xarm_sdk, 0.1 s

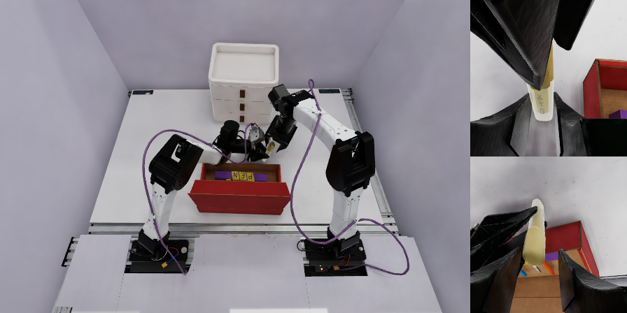R 365 -113 111, 15 7 -99, -49 -86 -14, 42. L 366 -94 54, 4 -98 -21, -100 -4 2, 24. Camera -117 27 853, 51 1 -86, 0 -100 -2
right.set_servo_cartesian([365.0, -112.8, 110.5, -172.2, -5.2, -30.3])
right.set_gripper_position(434)
left.set_servo_cartesian([366.3, -94.5, 53.6, 173.5, -77.9, -81.2])
left.set_gripper_position(248)

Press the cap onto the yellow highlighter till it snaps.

right.set_servo_cartesian([366.9, -111.6, 106.4, -172.0, -5.3, -30.8])
right.set_gripper_position(440)
left.set_gripper_position(0)
